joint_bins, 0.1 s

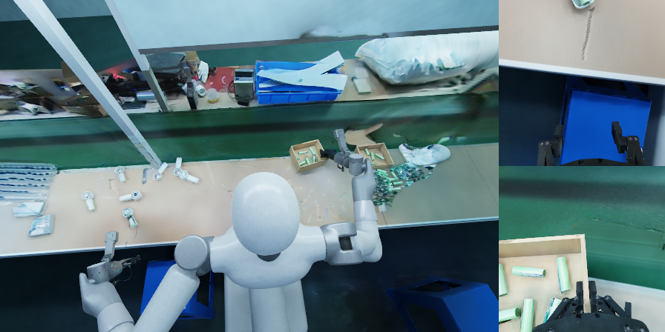R joints 6 39 5 -87 30 49 26, 534 -372 778, 70 27 -66, 24 -96 -14, 7. L joints 86 37 -63 -100 -44 36 -37, 54 612 742, 33 6 -94, 18 -98 0, 59. Camera -108 49 1897, 46 -1 -89, -7 -100 -2

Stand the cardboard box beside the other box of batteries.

121 131 142 132 121 126 137 0 128 128 128 128 128 128 128 216
